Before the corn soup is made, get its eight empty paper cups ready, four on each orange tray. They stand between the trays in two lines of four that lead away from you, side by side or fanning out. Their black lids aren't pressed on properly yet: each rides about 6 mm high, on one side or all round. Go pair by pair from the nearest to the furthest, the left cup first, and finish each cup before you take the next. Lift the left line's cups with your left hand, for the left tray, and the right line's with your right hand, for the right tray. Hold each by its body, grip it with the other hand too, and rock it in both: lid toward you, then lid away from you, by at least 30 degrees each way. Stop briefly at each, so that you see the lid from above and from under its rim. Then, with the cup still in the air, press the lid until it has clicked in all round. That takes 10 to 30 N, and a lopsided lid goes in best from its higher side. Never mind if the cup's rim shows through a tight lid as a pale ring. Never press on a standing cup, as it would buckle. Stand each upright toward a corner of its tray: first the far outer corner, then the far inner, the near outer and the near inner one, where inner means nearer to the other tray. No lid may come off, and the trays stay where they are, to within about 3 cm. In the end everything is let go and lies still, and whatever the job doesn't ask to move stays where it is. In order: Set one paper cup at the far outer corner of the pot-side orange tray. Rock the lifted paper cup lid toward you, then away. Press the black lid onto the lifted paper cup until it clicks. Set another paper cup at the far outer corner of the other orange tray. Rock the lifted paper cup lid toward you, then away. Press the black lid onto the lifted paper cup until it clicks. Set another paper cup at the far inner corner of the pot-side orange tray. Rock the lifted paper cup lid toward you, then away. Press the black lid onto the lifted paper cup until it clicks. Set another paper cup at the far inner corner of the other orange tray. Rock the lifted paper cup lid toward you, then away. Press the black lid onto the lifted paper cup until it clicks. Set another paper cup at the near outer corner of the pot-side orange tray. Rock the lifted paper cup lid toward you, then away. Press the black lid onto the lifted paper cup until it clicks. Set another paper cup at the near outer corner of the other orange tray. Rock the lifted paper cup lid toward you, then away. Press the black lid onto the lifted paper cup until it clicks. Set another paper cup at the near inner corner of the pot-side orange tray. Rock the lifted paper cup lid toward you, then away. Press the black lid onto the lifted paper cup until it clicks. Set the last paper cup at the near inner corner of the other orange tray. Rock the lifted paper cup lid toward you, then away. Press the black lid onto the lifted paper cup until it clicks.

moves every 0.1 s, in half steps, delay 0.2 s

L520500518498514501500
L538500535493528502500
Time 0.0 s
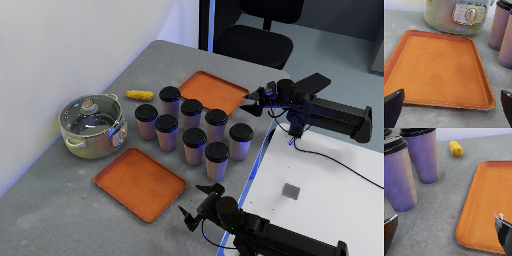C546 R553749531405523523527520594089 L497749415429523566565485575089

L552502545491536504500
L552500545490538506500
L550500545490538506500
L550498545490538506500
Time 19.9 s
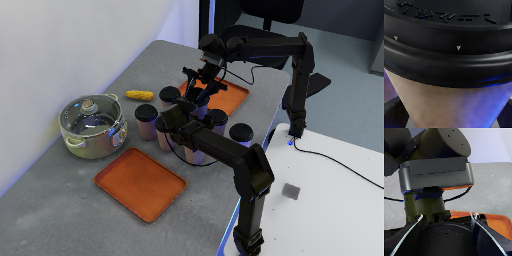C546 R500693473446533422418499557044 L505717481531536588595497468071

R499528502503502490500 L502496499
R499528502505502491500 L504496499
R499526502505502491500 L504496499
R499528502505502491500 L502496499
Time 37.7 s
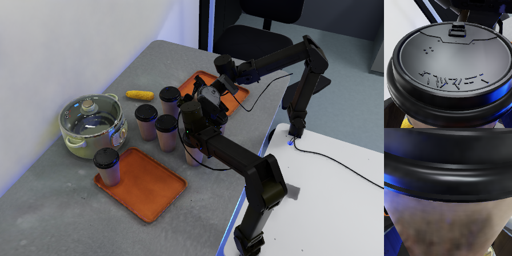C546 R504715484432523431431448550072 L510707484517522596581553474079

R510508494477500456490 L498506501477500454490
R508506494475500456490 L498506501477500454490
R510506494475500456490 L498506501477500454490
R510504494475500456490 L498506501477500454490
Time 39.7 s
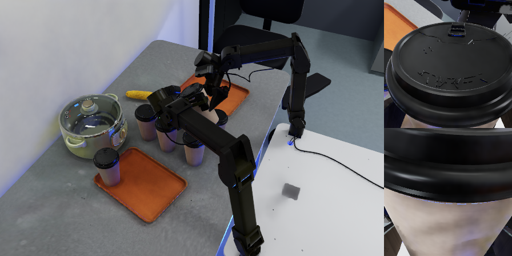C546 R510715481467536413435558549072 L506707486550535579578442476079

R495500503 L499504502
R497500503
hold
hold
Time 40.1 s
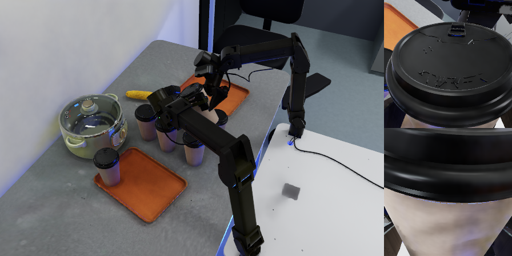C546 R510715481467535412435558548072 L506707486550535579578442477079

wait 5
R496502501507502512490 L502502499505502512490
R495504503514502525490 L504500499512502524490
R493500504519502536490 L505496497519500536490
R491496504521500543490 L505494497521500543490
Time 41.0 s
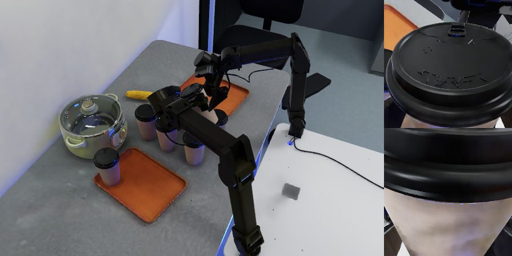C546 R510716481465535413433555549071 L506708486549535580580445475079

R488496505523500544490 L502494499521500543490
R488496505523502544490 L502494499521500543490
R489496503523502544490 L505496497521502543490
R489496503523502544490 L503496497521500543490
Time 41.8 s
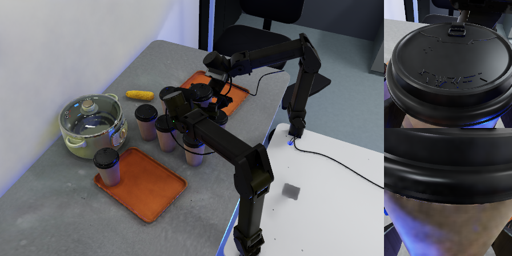C546 R508717482449535421418507556071 L508707485532535588595494468079

R501494498 L501498498501502502509
R508500492 L501486498506502502500
R509504490 L500480500508502502500
R509506490 L500482500508502502500
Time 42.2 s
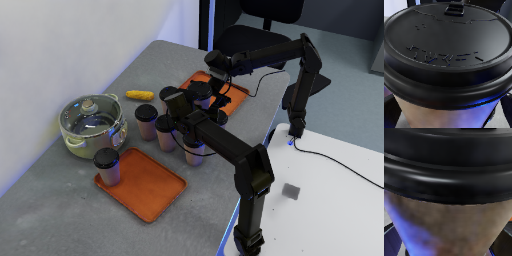C546 R506716484445534424419500559071 L508710485530537588595496469088

R508506492 L501484498
R508506494 L492478475
R505504495 L485474450
R503502497 L478470436
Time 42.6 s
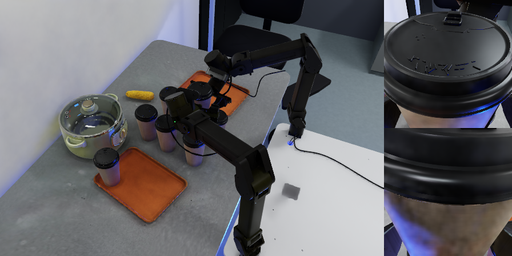C546 R506716483445534424419501559071 L508707484531535589595498468088

L480472437
L486458451
L492442467
L503432488494502498500
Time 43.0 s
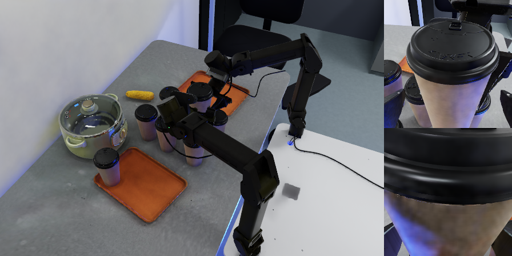C546 R507716483446535423419502558071 L504701474530534589595499468088

L507436504489502495500
L514464531489500495500
L519488551492498498500
L519502565494496498460
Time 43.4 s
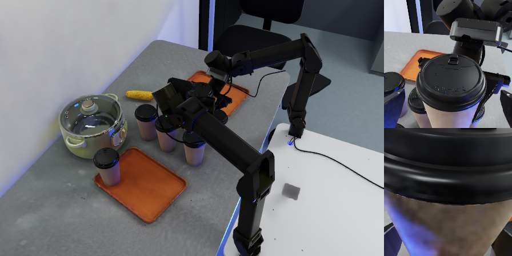C546 R507716483446535423418502558071 L504687473532535588594498467088

L516502571496496499460
L513506566498496499469
L511512557498496499489
L504518538
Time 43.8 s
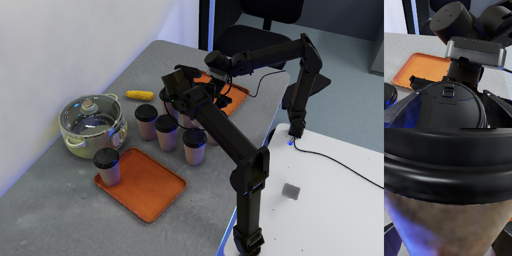C546 R507716483446535423418502558071 L509686485533537587594497466052

L498520522
L494528509
L495534505
L495522503
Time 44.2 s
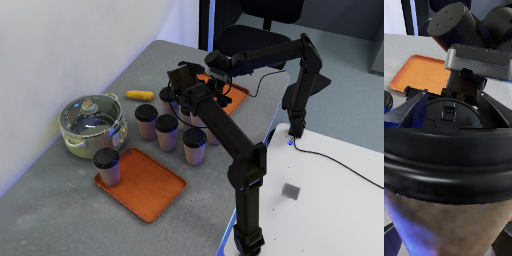C546 R507716483446535423418502558071 L511689491533537587594496466046

L496520501
L496524501
L496528501
R498496501 L496532501494496498500
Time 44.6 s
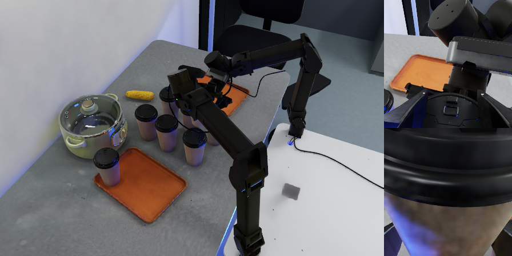C546 R507717483447535423418503558071 L511692491532535588594498466046

R500494500 L496534501492496498500
R500486500 L494532500492496498500
R500482500 L496530501491496495500
R498480499 L496530501491496495500
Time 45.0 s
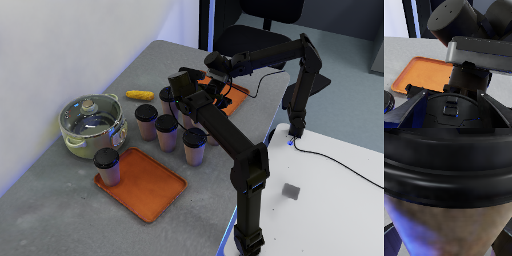C546 R507718483447536424419503558071 L511693491532534588594500466046

R499482498 L496530499489496495500
R499484498 L496532499488496497500
R499486498 L496532499489496495500
R499484498 L496530499488496497500
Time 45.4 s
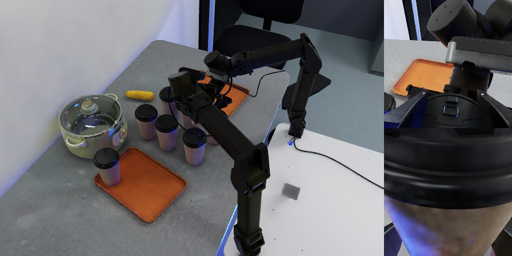C546 R507717483447537424419503558071 L511692491532533589594500466046

R499482498498498508490 L496524499490498497500
R499482498496498505490 L496518499494498498500
R499484498496498505490 L496516499494498498500
R501486498 L496516499494498498500
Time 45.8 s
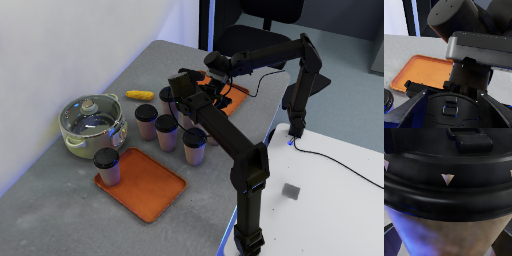C546 R507718483447537424419503558072 L511694492532534588594498467046

R501486498 L496518499494498498500
R503488497 L496518499494498498500
R503490497 L496520499494498498500
R503490497 L496520499492498498500
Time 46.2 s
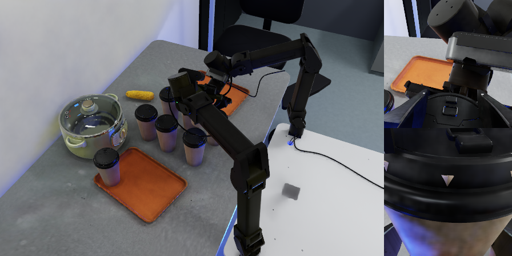C546 R507717483446536424419502559072 L511693492532534589594499467046

R503490497 L496520499492498498500
R503492497 L496520499492498498500
R503494497 L496522499492498498500
R503494497 L496522499492498498500
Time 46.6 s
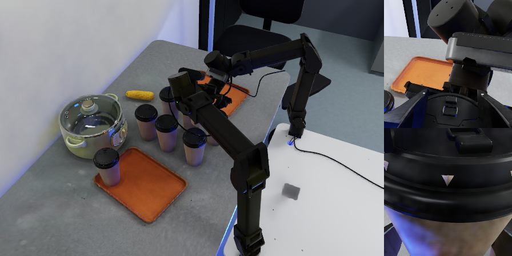C546 R507717483446536424419502558072 L511693492532534589594499467046

R503494497 L496524499492498498500
R501496498 L494524498492498498500
L494524498492498498500
L494524498492498498500
L496524499492498498500
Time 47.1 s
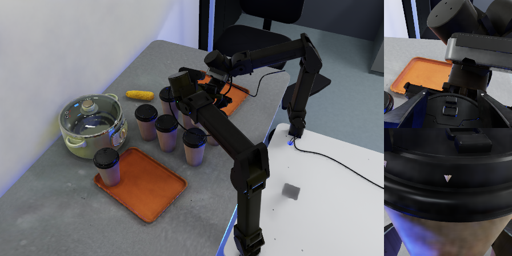C546 R507716483446535423419503558071 L511693492532533589594499466046

R501502498 L496494499492498500500
R501504498 L496466499492498500500
R500512500 L494444498494496498500
R499526504507502496490 L492454498
R495542509509506490490 L490446491
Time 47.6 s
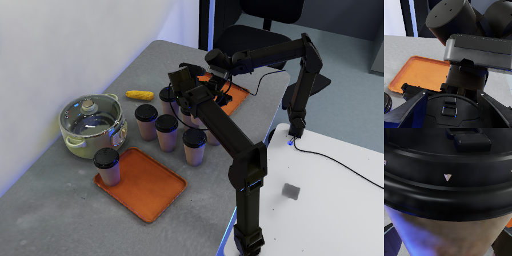C546 R507711482447529420417501555071 L512688492533537587594496466045

R492552512512510487490 L489428487
R492558514513514483490 L492430485
R491570547512522478490 L498450477509502505540
R491574578513526476490 L496472470511500505540
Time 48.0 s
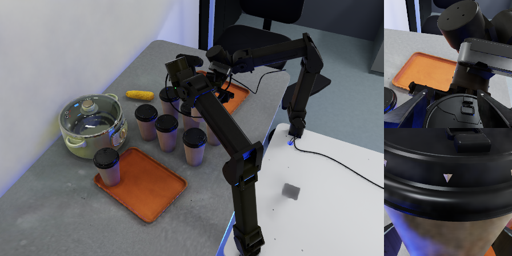C546 R508707481450525417414497551071 L509682491531540586595493469045

R493562595512528478490 L493478465513498506530
R498552591509526482490 L493472465517500507511
R501552589509524482490 L494474469516500509500
R501552589510524480490 L493482471516500509500
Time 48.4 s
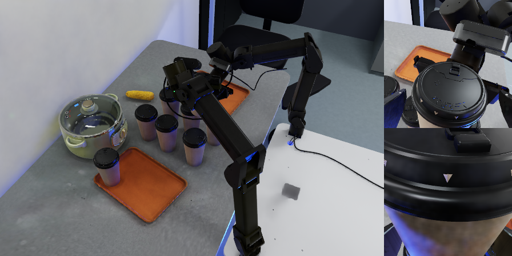C546 R508710492444527422418498558071 L508683485528542586596491473086

R501554589508524479490 L497486474516500509500
R501554589506524479490 L496488476518500509500
R502556590506524479490 L498490479518500509500
R502554590506524479490 L497490481518500509500
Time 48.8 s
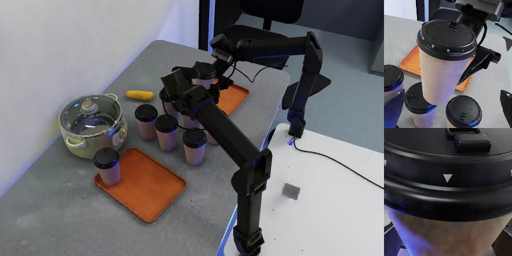C546 R508709506438526427423497564071 L506687479525542587597491476088

R503554588506522479490 L496490482516498511500
R503554588504522478490 L498492485516498511500
R505556588504522478490 L497496487516498511500
R505554586502522476490 L495496488516498511500
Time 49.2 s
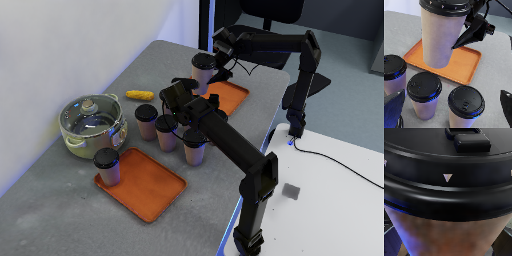C546 R509709521431526432429496570071 L505693475523542588597492479088

R507554587502522476490 L494496490516496509500
R508554585500522477490 L494496490516496509500
R510556586500522477490 L494496492516496511500
R508554585500520477490 L496496493516496511500
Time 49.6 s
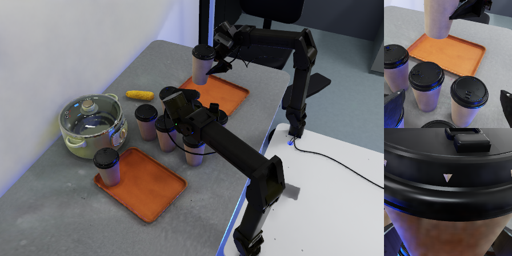C546 R509709536426527438435496576071 L505700471520541589598492482088

R510554586499520475490 L496498493516498511500
R510556584499520475490 L496496493516498511500
R511556582496520476490 L495496495516496511500
R511556582496520476490 L495496496516496511500
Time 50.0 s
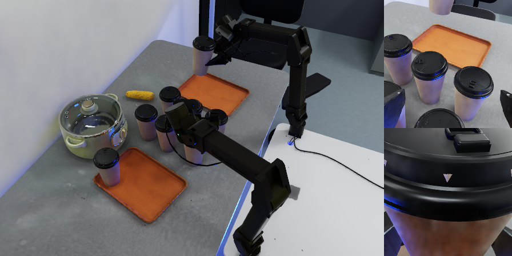C546 R510709551421526445442495581071 L505707469516541590599492486088

R511556582496520476490 L495496496516496511500
R513556582496520476490 L495496496514496510500
R513556582494520476490 L495496496514496510500
R513558582492520475490 L495496496516496511500
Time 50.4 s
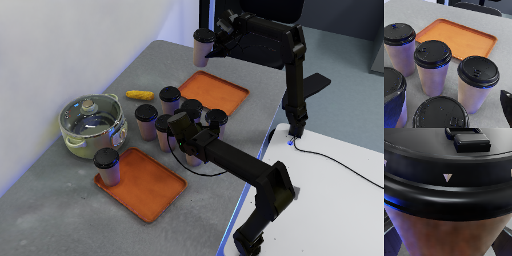C546 R510709565417526451448494585071 L504714467513541590599493489088

R511560580492520475490 L495496496516496511500
R513564580492520475490 L494496498516496511500
R514570578492520475490 L492496498516496511500
R514576578492520475490 L492496498516496511500
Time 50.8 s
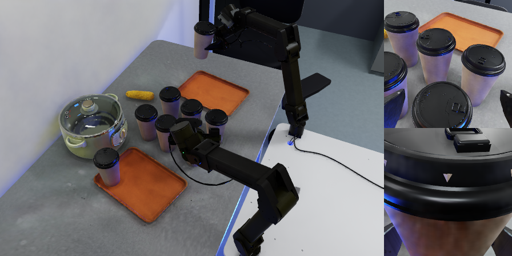C546 R511709580413526458455494589071 L504722465509541591600493493088

R511586575490520476490 L492494498515498512500
R511594573490520476490 L494494500515498512500
R511606565490520476490 L494494500516498511500
R509616556490520476490 L494496498514500510500
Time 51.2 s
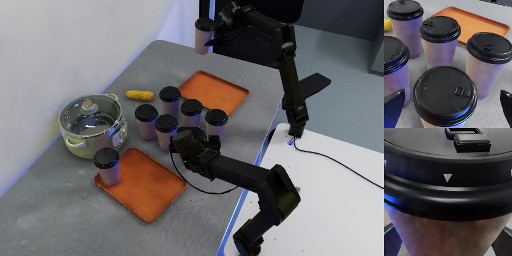C546 R512713593410526465462494592071 L504729463506540591600493497088

R507626541492522477490 L492494498514502510500
R507634529492522477490 L494496500513502512500
R506632522492524477490 L496496501515504512500
R507626519494526478490 L496496501515504512500
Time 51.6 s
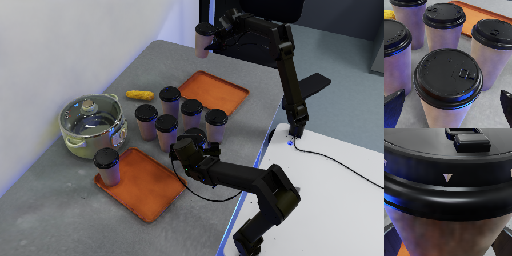C546 R512725600408526469467496594071 L504736461504540591600493499088

R508626517496526478490 L494496500516506511500
R506628516495526480490 L496496501516506511500
R506598514493522479490 L496482505515506512500
R506594514493522479490 L496478505515506512500
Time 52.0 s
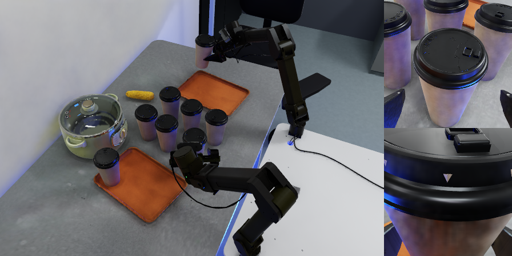C546 R513740601407527476474497597071 L503743459503540591600493499088

R509600513491522479490 L495480505515504512500
R509608513491524479490 L497486503514504510500
R508590515491520479490 L496476507513504512500
R508576515491518479490 L494478507513506512500
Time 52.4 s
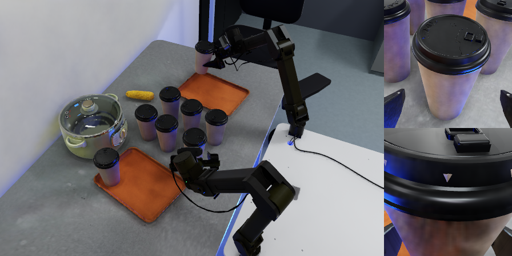C546 R512749601405526481479497598071 L504747458503540592600493499088

R511572513491516479490 L495484505513506512500
R511574511491516479490 L495486503514504510500
R512572509490516476490 L496476507514504510500
R511568511490516476490 L494472509513504512500
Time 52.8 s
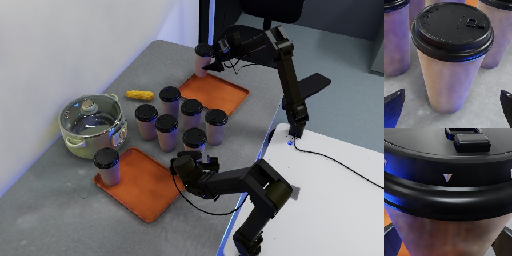C546 R512751602405526481479496598071 L503750457504540592600493499088

R511568511490516476490 L494476507514506510500
R511570511491516479490 L495480505514506510500
R512570509491516479490 L496480505513506512500
R512568509491516479490 L496476507513504512500
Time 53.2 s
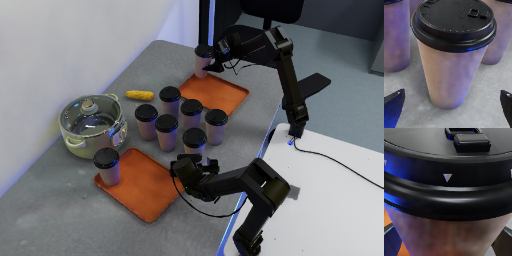C546 R512752602405526481480496598071 L503752457504540592600493499088

R512566509489516478490 L495472509513504512500
R512564509489516478490 L493468511513504512500
R512564509490516476490 L493466511514504510500
R512564509490516476490 L493466511514504510500
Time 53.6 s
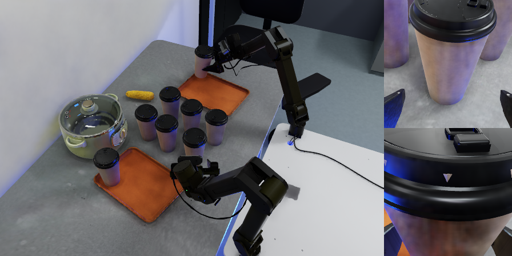C546 R512753602405526481480496598071 L504754456504540592600494499088

R512564509489516478490 L495464509514504510500
R510550509495514482490 L495466509512504509500
R506530510499510487490 L496474507509504506500
R502516509500506494490 L496484505505502504500
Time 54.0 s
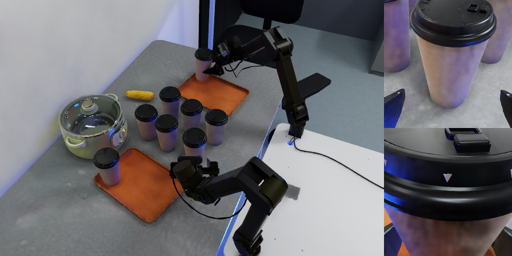C546 R513758602406531484483501599071 L503753457503537593600496498088

R501508504 L499490504
R501504502 L499494502
hold
hold
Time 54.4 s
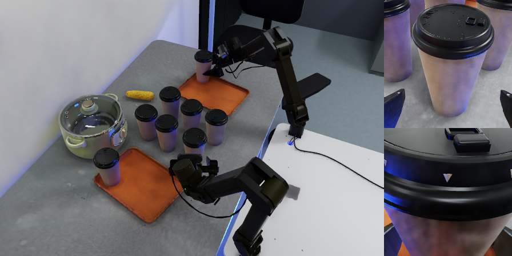C546 R513760603407534486486502599071 L503750457504535594600498497088

hold
hold
R500500500500500500517 L502516517
R500500500500500500517 L503530536
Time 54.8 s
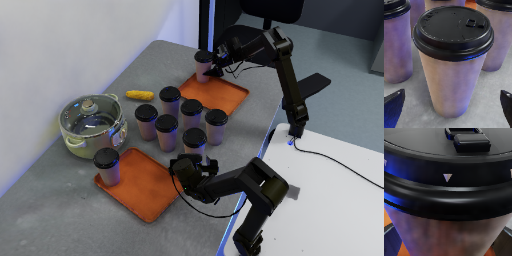C546 R513761603407534487486502599071 L503750458504534594600498497088

R500500500500500500515 L498536545
L493532548
R526490503 L493534548
R554480508 L494536546
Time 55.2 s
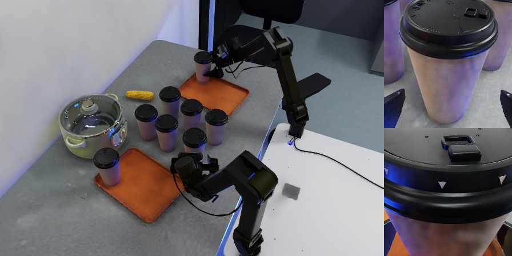C546 R513761603407534487486502599087 L504756465505535593600497495088

R572472509 L494528544
R575470508 L495522542
R551454497500492500500 L495514528
R531432494500490500500 L496510515
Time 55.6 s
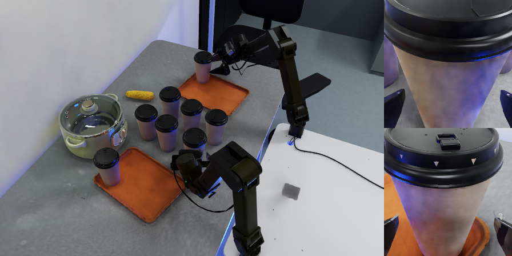C546 R525757605407535488488502599087 L504762474505535594600498496088

R521418493499488502500 L495506509
R515444492498490501500 L494504507
R511448491496492501500 L497504503
R505436489496492501500 L498504501
